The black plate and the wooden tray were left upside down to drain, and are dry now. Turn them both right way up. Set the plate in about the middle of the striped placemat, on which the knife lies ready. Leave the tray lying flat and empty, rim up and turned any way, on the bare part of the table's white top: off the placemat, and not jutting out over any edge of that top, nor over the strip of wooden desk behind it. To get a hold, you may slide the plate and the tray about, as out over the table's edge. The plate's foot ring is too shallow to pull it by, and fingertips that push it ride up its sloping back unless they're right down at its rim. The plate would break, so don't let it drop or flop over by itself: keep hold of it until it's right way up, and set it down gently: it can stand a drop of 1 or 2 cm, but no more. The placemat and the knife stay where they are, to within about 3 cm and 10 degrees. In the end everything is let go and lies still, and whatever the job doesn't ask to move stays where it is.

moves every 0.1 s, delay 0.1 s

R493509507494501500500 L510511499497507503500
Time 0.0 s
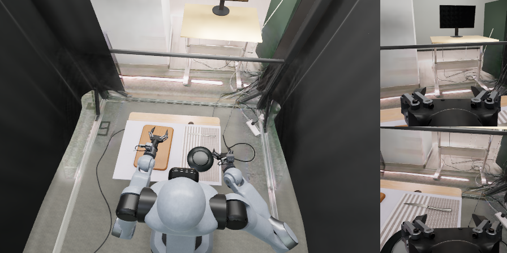C561 R556795380495556582599495510090e614761247 L455793416518525595598499481090e419789257

R486518513489501500500 L520522498493513507500
R482517520488501501495e516502569 L521526499492515509500
R484518519487501499495e519492574 L523525500493515508500e467491529
R485517521488501498494 L522526500493515508500e468490532
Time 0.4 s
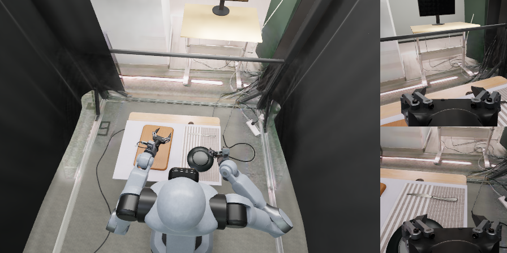C561 R549804385496571570600497508087e614765268 L465802415534537586592506461090e410786265

R483519520488500499500 L524527499492516509500
R484519520488501499495e496495559 L523526499492515509500
R486519520488502499500 L522525500493515508500
R485519520488501499495 L522526500493515508500
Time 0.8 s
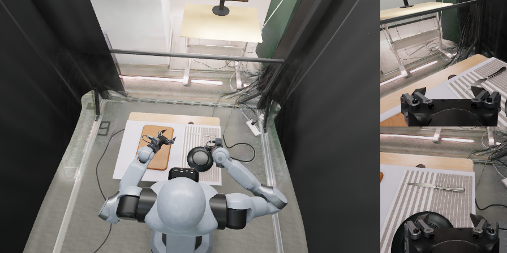C561 R543811391498582557600498507082e613764290 L474812414546550573581509443090e400783277

R484520519487501500500e487491551 L521527500492515509500e484486545
R487521520487502499495e486488549 L522526500492516509500e487484547
R488523520488502499500 L521526500493516509500
R488526518488502499500 L521527500493515508500
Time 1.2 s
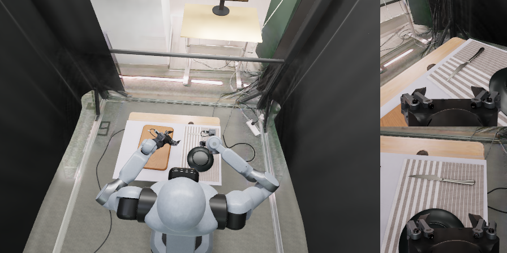C561 R534821398498592538600499506076e605761312 L485824413555565553562510422090e396778297

R489529516488502499500e483486539 L521528500492515508500
R491528515490501499500e485484535 L519525501493513508500
R495525513492501499500 L517520501494511507500
R495521510493501499500 L514517500495510506500e508488533
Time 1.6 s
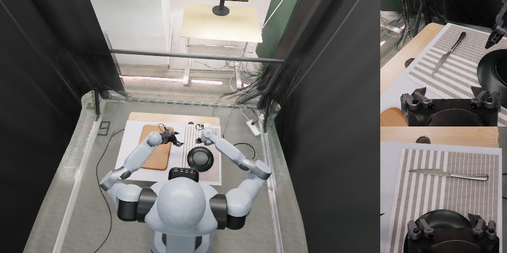C561 R529832403499597524600499505076e598758324 L494834412557575534544507411090e398774312

R498511506496501499500 L506509502498505503500e503490520
R499508505498501499495 L504508502498504502500
R497510504497501500495e497484516 L505510500497504503500
R495511504497500500500e498479518 L507508502498504503500
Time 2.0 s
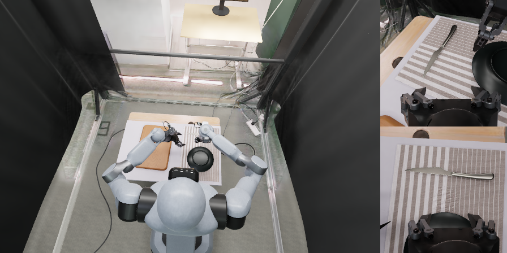C561 R527837405499598518600500504072e594756330 L497838412556579526537505407090e400771320

R502507507498500499500 L506506500499504502500
R499507504 L504506500499503502500
R498507503498500500500 L504505500498503502500
R498507502498500499500e496482515 L506504500498503502500
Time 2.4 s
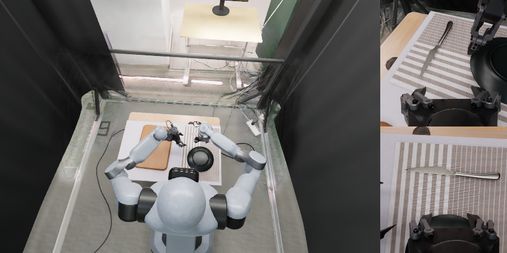C561 R527840406500599516600499504071e593751335 L499841412555581521532503405090e403770324

R498506503498501500500e497477517 L504504502499503502500
R502503505 L504504501
R502502503 L501502501
Re499495504 Le498496504
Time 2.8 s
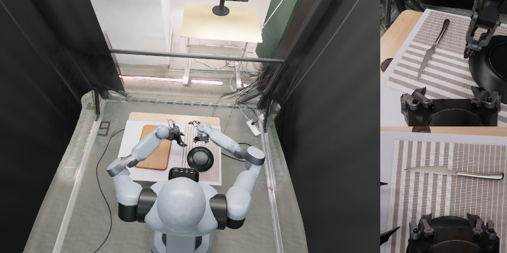C561 R526842407500599514600499503071e592746338 L500842412554582519530502405090e405769327

Re499495503 Le498496504
hold
hold
hold
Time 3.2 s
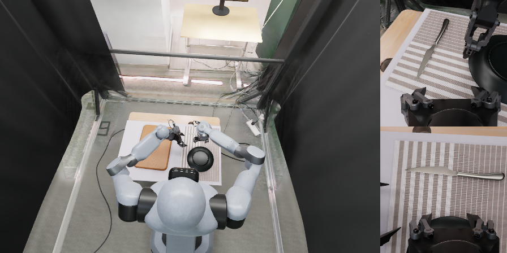C561 R526842407500599514600499503071e592746339 L500842412554582519530503405090e404768327

hold
hold
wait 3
R500509499 L501509500
R501517497 L501516499
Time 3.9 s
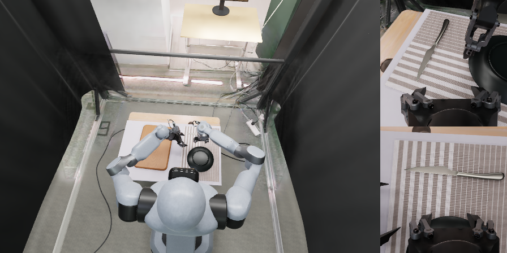C561 R526842408500599514600499503071e592745339 L500842412554582519530503405090e404768328

R501520494e497496504 L501519497
R500516496e496491507 L501517497
R502510499 L501514498
R501509499 L501511497
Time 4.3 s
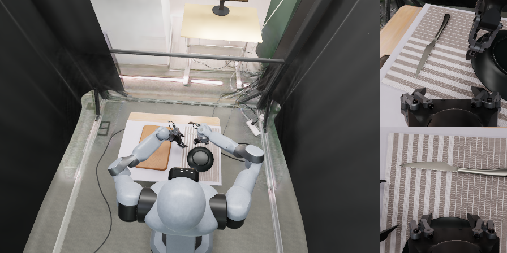C561 R527849406500599514600499503071e591744340 L500848413554582520530503405090e406770327

R499506499 L501508497
R499507498e496489508 L501507498
R499507499e495487510 L502508498
R502506501 L501509497
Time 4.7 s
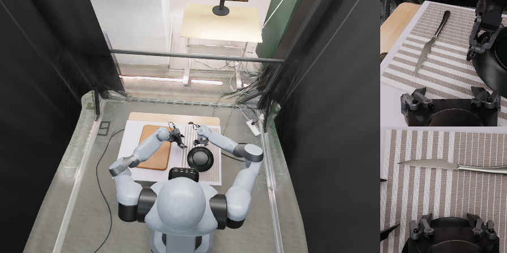C561 R526852406500599514600500503071e590743341 L500851413554582520530503405090e407770327

R500507500 L501509497
R500506499 L501506498
R500505497e497497504 L501504498
R500505496e497496503 L501504498
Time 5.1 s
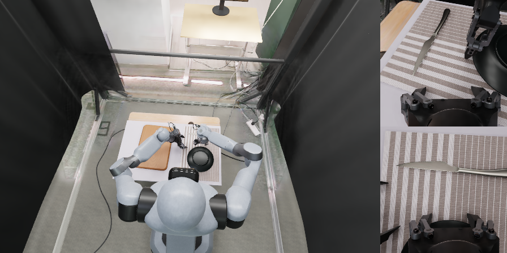C561 R526852407500599515600500503071e589741342 L501852412554582520530503405090e408771327

R501505496 L500503498e499498502
R501505496 L500503497e499497502
R500505496 L498504497
R500505496 L498503498
